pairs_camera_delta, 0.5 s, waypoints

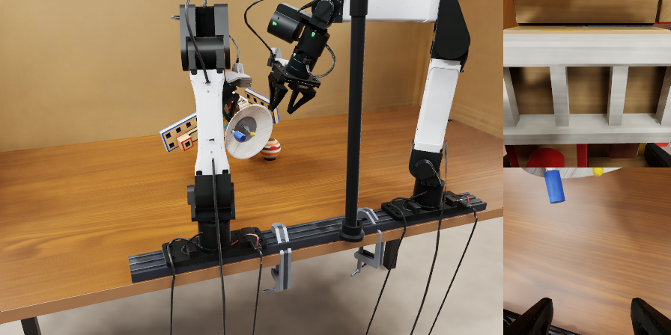R 72 -142 1048, -35 79 51, 86 5 51, 50. L -79 -149 1214, 17 77 61, 59 42 -69, 63. Camera 517, -1 -92 -40

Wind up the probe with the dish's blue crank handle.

R: position x=+19 y=+14 z=+8 rotation rx=-14.1 ry=+19.1 rz=+11.5 grip=+1 | L: position x=+48 y=+32 z=-10 rotation rx=-7.4 ry=+20.6 rz=+14.4 grip=-40
